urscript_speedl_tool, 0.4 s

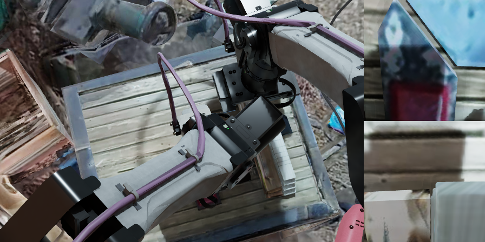R 117 780 311, -2 100 2, 97 2 25, 76. L 33 777 177, -7 99 15, 95 2 30, 68. Camera 799, 0 95 33, 100 0 0

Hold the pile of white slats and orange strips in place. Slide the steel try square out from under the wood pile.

speedl(in_tool([0.000, 0.000, -0.001, 0.00, 0.00, 0.00]), a=5) # right
rq_move(39) # right
speedl(in_tool([0.000, 0.000, 0.001, 0.00, 0.00, 0.00]), a=5) # left
rq_move(62) # left
